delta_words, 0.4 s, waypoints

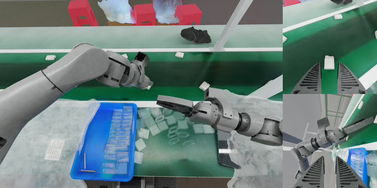R 64 384 206, -95 -2 30, 4 99 17, 36. L 17 515 396, 29 82 49, 86 0 -52, 54. Camera 585, -2 85 52, 100 2 0

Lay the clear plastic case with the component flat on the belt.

R right 0 tipaway 0 open 1 L left 16 up 35 near 22 tipaway 0 open 1
